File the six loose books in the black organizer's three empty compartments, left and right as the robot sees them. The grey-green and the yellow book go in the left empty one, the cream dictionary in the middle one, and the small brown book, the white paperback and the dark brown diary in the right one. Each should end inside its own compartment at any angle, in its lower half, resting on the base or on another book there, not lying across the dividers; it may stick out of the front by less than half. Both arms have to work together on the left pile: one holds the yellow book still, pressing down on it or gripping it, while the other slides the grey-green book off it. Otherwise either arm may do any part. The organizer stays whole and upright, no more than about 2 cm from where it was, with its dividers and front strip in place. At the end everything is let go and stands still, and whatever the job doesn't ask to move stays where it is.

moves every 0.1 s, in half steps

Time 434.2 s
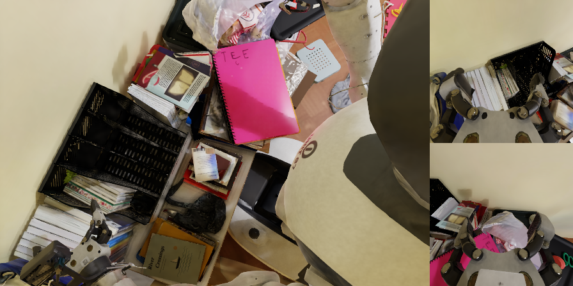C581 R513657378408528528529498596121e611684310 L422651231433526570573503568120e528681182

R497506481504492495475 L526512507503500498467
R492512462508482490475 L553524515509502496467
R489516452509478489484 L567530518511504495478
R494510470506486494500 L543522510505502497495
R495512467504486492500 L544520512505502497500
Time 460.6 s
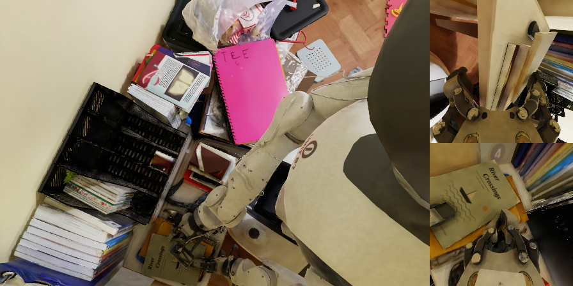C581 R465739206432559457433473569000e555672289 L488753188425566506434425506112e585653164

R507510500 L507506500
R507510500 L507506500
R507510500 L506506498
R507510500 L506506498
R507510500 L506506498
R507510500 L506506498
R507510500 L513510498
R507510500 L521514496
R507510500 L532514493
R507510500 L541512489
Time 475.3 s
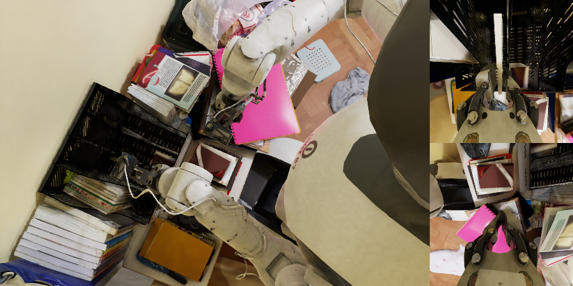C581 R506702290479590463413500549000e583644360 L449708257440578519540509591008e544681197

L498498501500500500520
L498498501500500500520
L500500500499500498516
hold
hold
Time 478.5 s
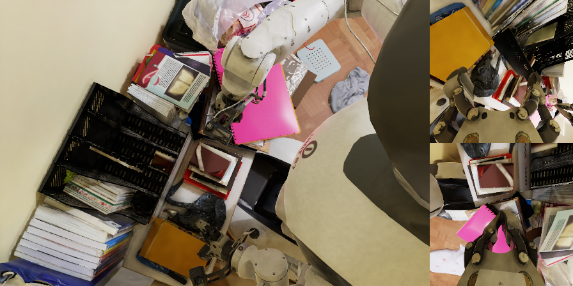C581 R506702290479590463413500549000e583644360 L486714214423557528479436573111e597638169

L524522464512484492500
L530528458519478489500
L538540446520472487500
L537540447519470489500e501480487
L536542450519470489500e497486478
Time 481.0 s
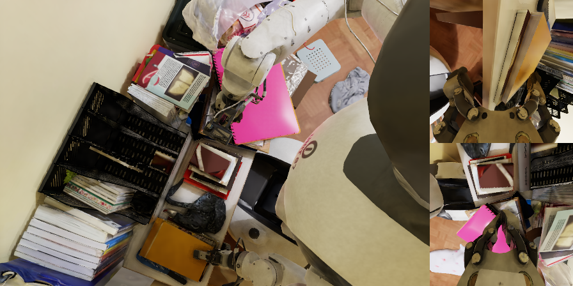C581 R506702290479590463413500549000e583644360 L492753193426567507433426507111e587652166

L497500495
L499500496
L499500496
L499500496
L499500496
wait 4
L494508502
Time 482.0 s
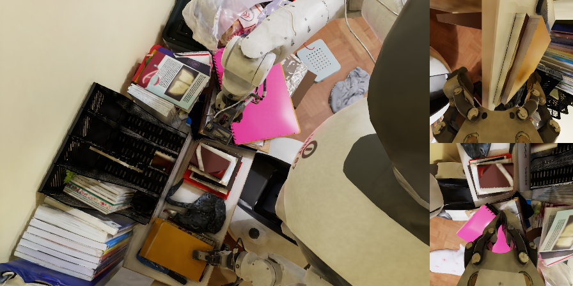C581 R506702290479590463413500549000e583644360 L491753193426567507433426507111e587652166

L487516506
L491514504
L498510501
L504508499
L508508497
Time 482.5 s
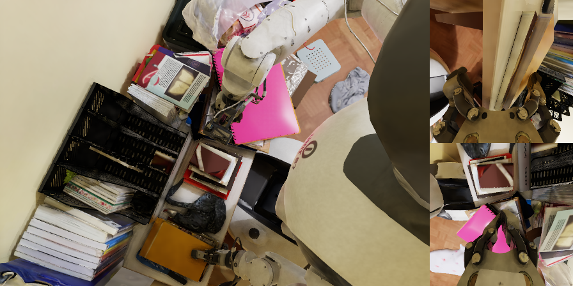C581 R506702290479590463413500549000e583644360 L490755193426567507434425507112e586654167

L514512496
L520516494
L529514490
L540512485
L545512484
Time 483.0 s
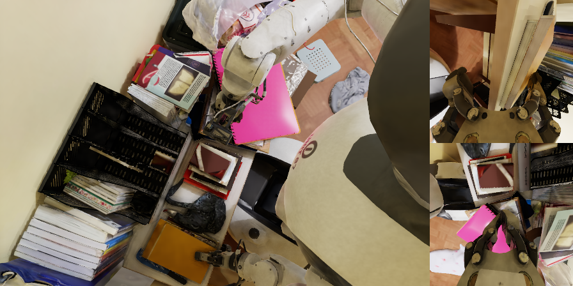C581 R506702290479590463413500549000e583644360 L493756192425565507435424507113e586653166

L545512484
L544512487
L544512487
L545510489
L547510488
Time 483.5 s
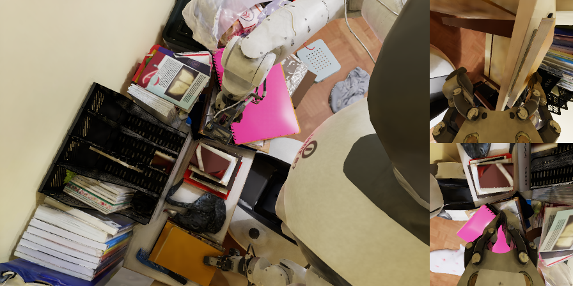C581 R506702290479590463413500549000e583644360 L501756188425565507435424507113e589649166

L545508489
L543508488
L543508488
L543510488
L529490493499500503500
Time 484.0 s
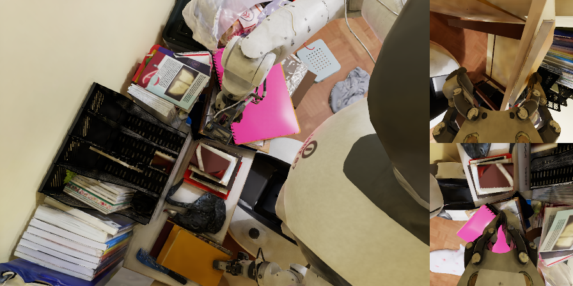C581 R506702290479590463413500549000e583644360 L508755185425566507435424507113e591645165

L517470496501500509500
L491458504502500521500e503488493
L474460508503500527500
L469464511504500528500
L466464511503500529500
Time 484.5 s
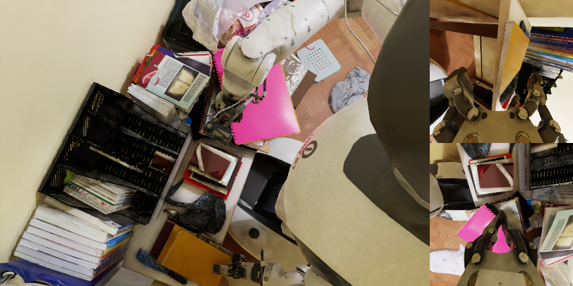C581 R506702290479590463413500549000e583644360 L504745185413548507452412505112e592644165

L480482506502500518500
L494498502
hold
hold
hold
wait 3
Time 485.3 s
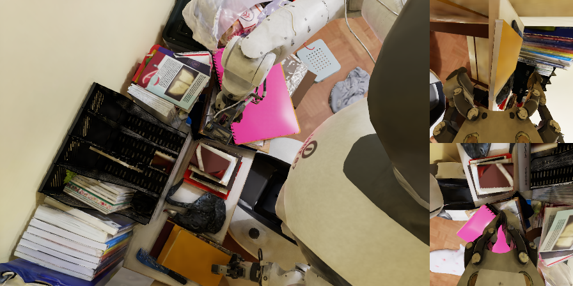C581 R506702290479590463413500549000e583644360 L502744185410544508456410505112e591646165

L500500500500500500460
L500500500500500500460
L500500500500500500460
L500500500500500500460
L500500500500500500460
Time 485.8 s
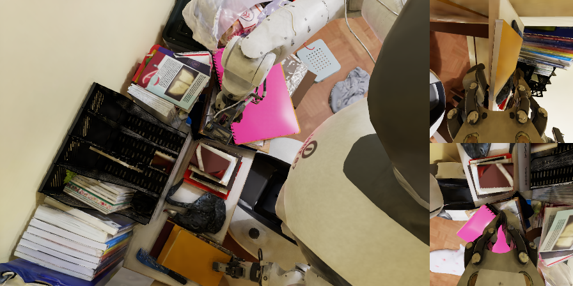C581 R506702290479590463413500549000e583644360 L502744185410544508456410505047e591646165

L500500500500500500460
L500500500500500500460
L500498500500500500474
L504504499499500498478
L504504499499500498478
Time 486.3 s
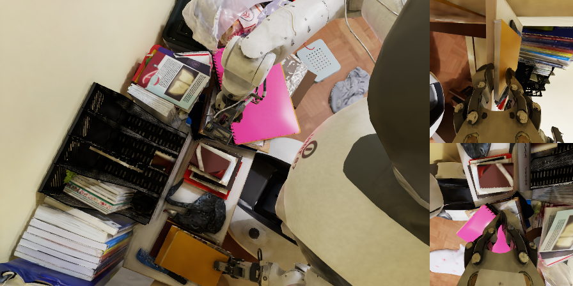C581 R506702290479590463413500549000e583644360 L502743185410543508457410504022e592645165

L504506499499500496479
L506464501497504507490
L506420501495510518490
L504398502495510525481
L503398501494510523486
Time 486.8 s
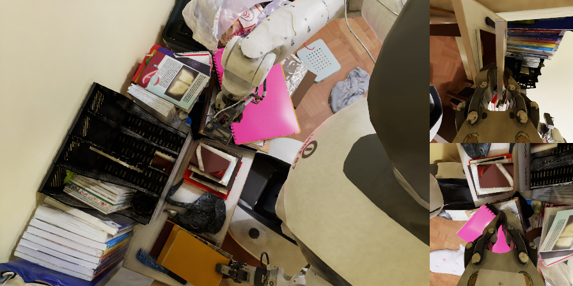C581 R506702290479590463413500549000e583644360 L502728186406532513469405510011e595639164

L502438499496504515489
L498474497499500506489
L497492499501500502489
L496492501
L497492502
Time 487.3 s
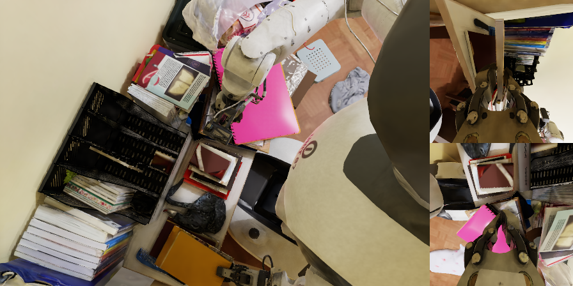C581 R506702290479590463413500549000e583644360 L503724186405529514472405512011e596635164

L497492502
L498496501
hold
hold
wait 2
L499480510489508509490
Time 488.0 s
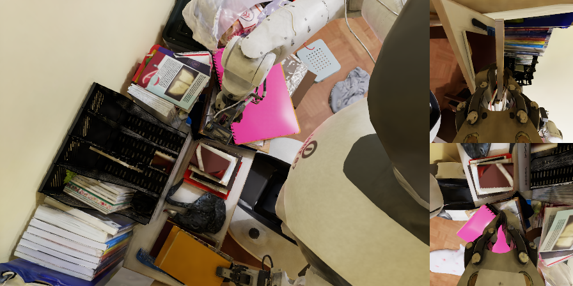C581 R506702290479590463413500549000e583644360 L502723186405528514473404511011e596635164

L500458522478518517490
L498450518474518519490
L497450517474518519490
L498450518473518521490e501482487
L498450518473518521490e496480476
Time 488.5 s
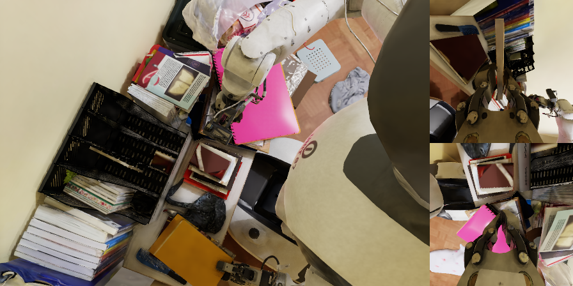C581 R506702290479590463413500549000e583644360 L502710193405515528497408539011e599631166

L498452526476518518490
L497452524474518519490
L490454521473516521490e496484483
L486456522473514521490e492486469
L485458532473516521490
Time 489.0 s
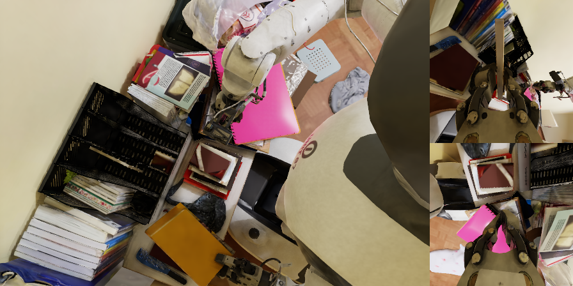C581 R506702290479590463413500549000e583644360 L500699200409507542521422559011e598627163

L482458531473514521490
L476462528471510522490
L472464531471508524490e496504493
L466466535471506524490e492512491
L465468541472508523490
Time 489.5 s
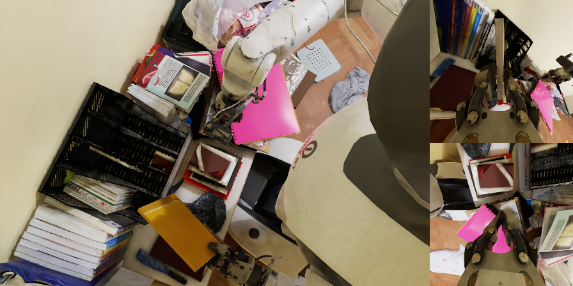C581 R506702290479590463413500549000e583644360 L495691209413503550541447574011e598628163

L460470541472506523490
L457472541472504523490
L452472544472502523490
L450474548470502523490
L448476552471498517490e484538498
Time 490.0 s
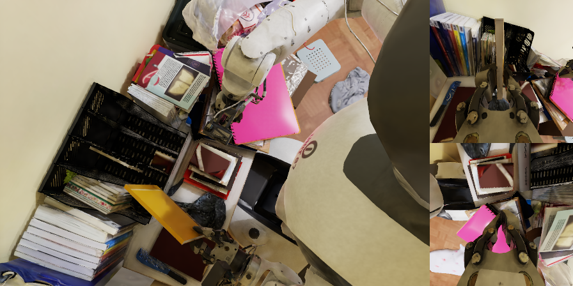C581 R506702290479590463413500549000e583644360 L484687220415502553551479583011e597636166

L446478553473496511490e482540498
L461480546481498508490
L456486542484494501490
L449496546482488491490
L451488545486488493490e477548516
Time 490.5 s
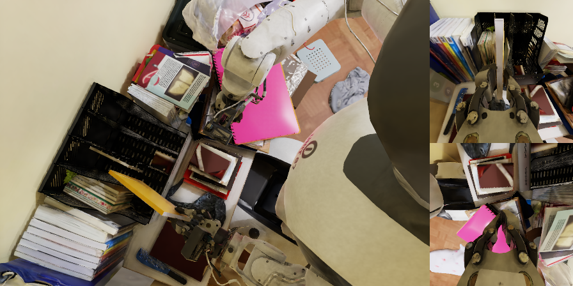C581 R506702290479590463413500549000e583644360 L474687231413514548548497588011e594645169

L448488542487490487490e463560510
L445498547484492479490
L457488536492492488490
L453490534493494486490e447566526
L447508533487494473490e420584534
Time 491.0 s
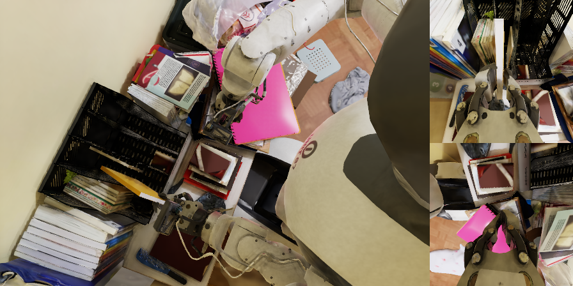C581 R506702290479590463413500549000e583644360 L463690239414536537541502591011e584659175

L437496539487494473490
L439494538489494473490
L457492526496498483490e418552533
L463496517496498486490e417540517
L467510515491498482490
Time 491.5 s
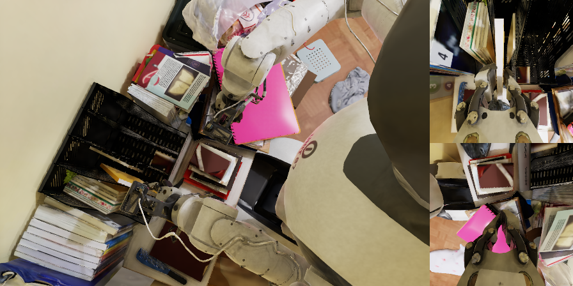C581 R506702290479590463413500549000e583644360 L452693246426560529539503592011e562676186

L465508519492496484490
L476500511496498491490
L486504507497500492490e456512503
L491512504496498491490e459510496
L489512505496500491490
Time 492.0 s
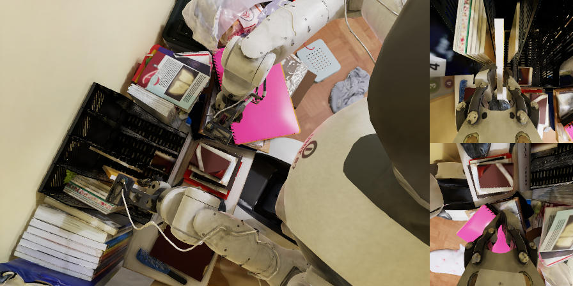C581 R506702290479590463413500549000e583644360 L448696248433570525538504592011e550680192

L491510508499500491490
L489510502497498492490
L492510503497500492490
L491510504497500492490
L492506503
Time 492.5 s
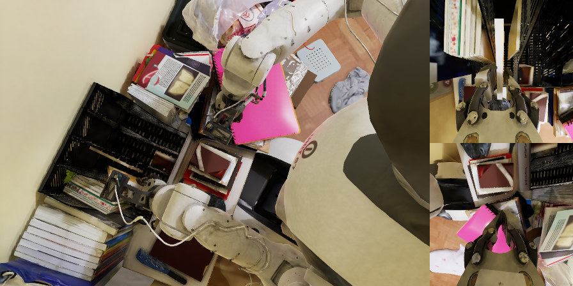C581 R506702290479590463413500549000e583644360 L446699248438575523538504592011e545681195

L495500503
hold
hold
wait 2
L500498500500500500517
L500498500500500500517
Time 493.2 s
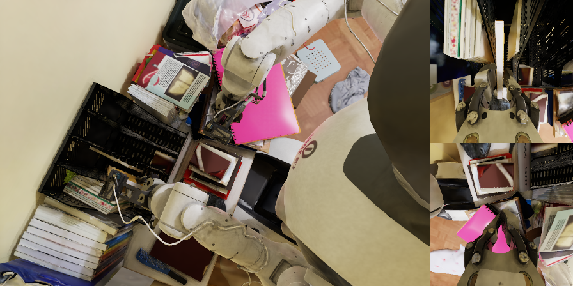C581 R506702290479590463413500549000e583644360 L445699249438575523538504592019e544681195

L500500500500500500514
hold
hold
hold
hold
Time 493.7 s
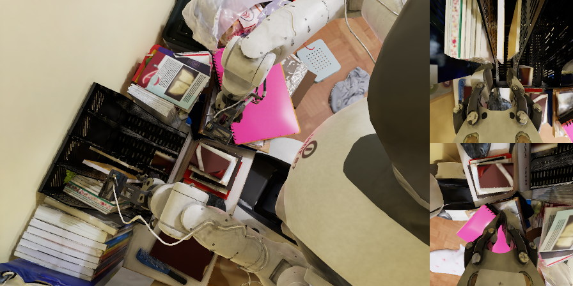C581 R506702290479590463413500549000e583644360 L445698249438575523538504592027e545681195

hold
hold
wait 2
R500500500500500500540 L526500485512502507540
R500500500500500500540 L550498471523504516540
R500500500500500500540 L545504467515502512538
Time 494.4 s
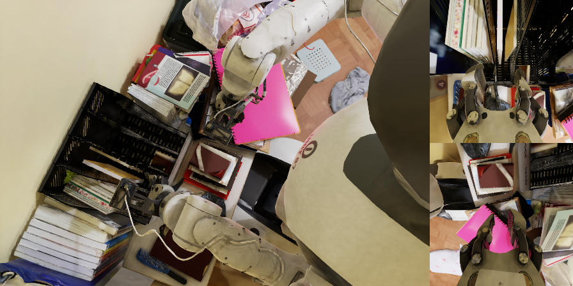C581 R506702290479590463413500549034e581644359 L451698246434568531540497592064e556678187

R496510483503498491540 L549510469515502504519
R491518468509496482540 L559504473523504506508
R488514465509496484540 L555508468519504504500e574450434
R489512466510496486540e431482479 L560514474518504495500e562450445
R491518468512496482536e422474473 L567514482522506490500
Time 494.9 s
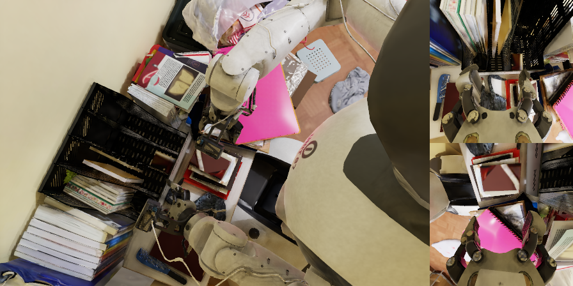C581 R505706284490594468413508548097e570644355 L463699242433560545543481588077e572669174

R489512473513494487522 L554512483517506489500
R489514473510494486509 L554514483516506487500
R491518468511494483500 L563512489523508484500
R492512474508496487500e443464473 L547514488513506487500
R491514475508498490500e445456472 L547516488513504487500
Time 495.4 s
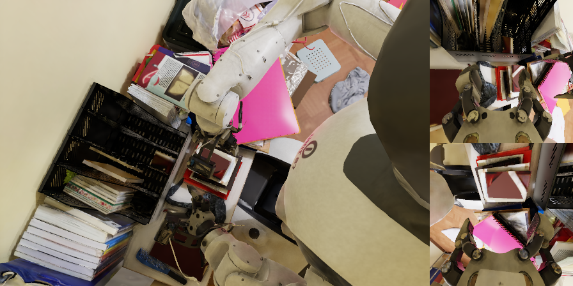C581 R503710276506597476412516546119e554640346 L478702239445557560544459580077e584657167

R486520483511496488500 L562514495522508483500
R491516479508496490500 L548518489514506486500
R489518481506498491500e459476465 L547522491511506488500
R489524476507498488500e454472456 L559522499518508483500
R487520484509496492500 L554526495513506484500
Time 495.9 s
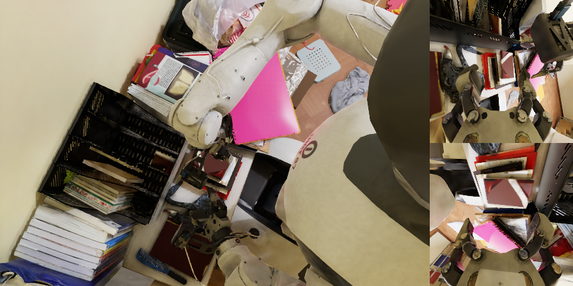C581 R500714271516597483413522545119e543634337 L492707239457553573542441569077e588649163

R488520486504498495500 L551528497512508485500
R488524486501498494500 L560532503517510482500
R493524486e474482469 L556534501513508484500
R494522487e478476474 L554538502512508485500
R489520498504498499500 L559538509515510483500
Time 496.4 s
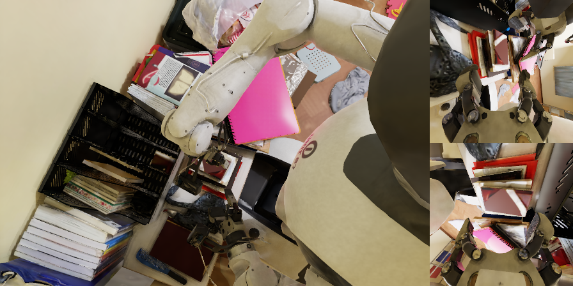C581 R498720268519597484414524544119e538632330 L506714240470548582537427557077e588646160

R491520494 L562544509514510481500
R496518491 L559544513512512482500
R496516493501500497500e488492482 L558542514513512484500
R496514493e488488482 L550536514512510485500
R494508499 L538528511508506490500
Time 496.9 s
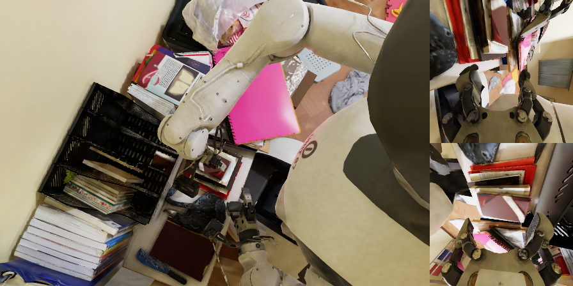C581 R496723267520597484414525544119e536632326 L519724242483543589530417546077e585648158

R497504499 L516526513506504494500
R498502497 L503528515504504495500
R499502496 L498524516503504498500
R501504497 L499518513503504498500
R501504497e493486493 L498514511
